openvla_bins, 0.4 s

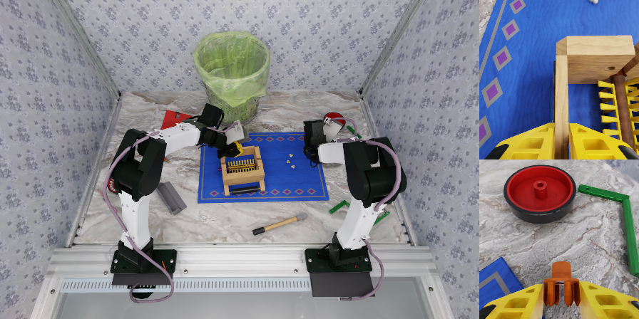R 338 -74 968, 52 -24 82, 77 53 -34, 24. L 0 -38 934, 71 27 65, 14 85 -51, 8. Camera 853, -1 -50 -87

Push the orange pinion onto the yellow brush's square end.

111 132 119 127 99 77 0 128 128 128 128 128 128 0
